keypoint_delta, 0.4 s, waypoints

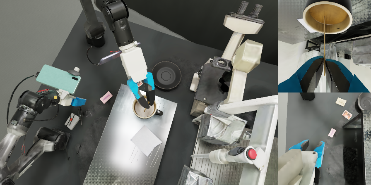R -287 919 247, 13 94 31, 91 1 -41, 51. L 34 711 169, 31 60 -74, 88 12 46, 2. Camera 1014, 0 96 28, 100 0 0

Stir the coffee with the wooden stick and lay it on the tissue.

R500500500496500502504500498 L487499532497500498505501502
